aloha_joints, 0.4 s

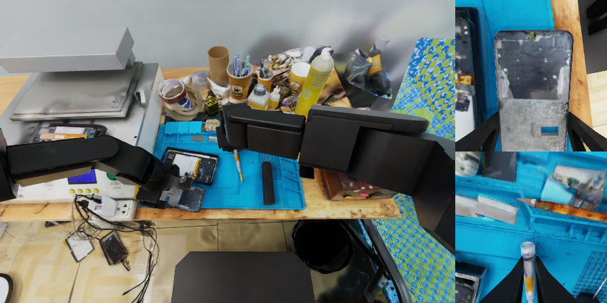R joints -51 4 85 -71 -70 -58 66, 550 23 22, 6 1 -100, 16 -99 0, 13. L joints 53 -50 -95 97 33 -39 -37, 408 202 18, -5 -25 -97, -98 20 0, 70. Torso joints 59. Base. Camera 221 24 561, 51 4 -86, 1 -100 -4
[0.917, -0.869, -1.657, 1.686, 0.573, -0.674, -0.647, 0.70, -0.896, 0.069, 1.490, -1.237, -1.222, -1.019, 1.154, 0.13, 0.059, 0.000, 0.000, 0.000]

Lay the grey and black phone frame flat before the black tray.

[0.916, -0.868, -1.657, 1.685, 0.573, -0.674, -0.647, 0.85, -0.895, 0.069, 1.489, -1.236, -1.222, -1.019, 1.154, 0.25, 0.059, 0.000, 0.000, -0.001]
